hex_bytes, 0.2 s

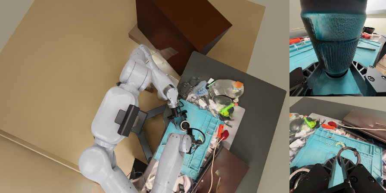R 298 895 -103, 56 83 -7, -12 -1 -99, 8. L 254 1017 -18, 35 38 -86, -93 -1 -38, 59. Camera 1039, 0 98 19, 100 0 0

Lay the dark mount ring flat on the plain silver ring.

7EF6996B68387AB7B9FFF80080080080080080074F
